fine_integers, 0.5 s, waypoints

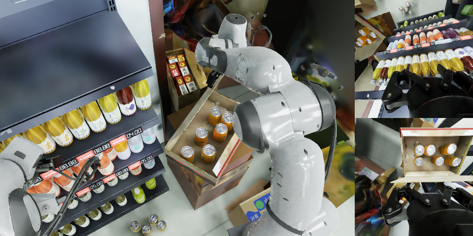R 653 -328 -334, 2 8 -100, -63 78 5, 89. L 349 333 -76, 49 -1 -87, 1 100 0, 89. Camera -12 47 660, 47 -14 -87, -29 -96 0
65269,-32796,-33382,-10251,29147,1093,8854,34881,33321,-7570,157,26337,-67,8880

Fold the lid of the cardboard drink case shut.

59073,-37376,-37352,-10861,29273,504,8846,34881,33320,-7568,156,26336,-68,8880
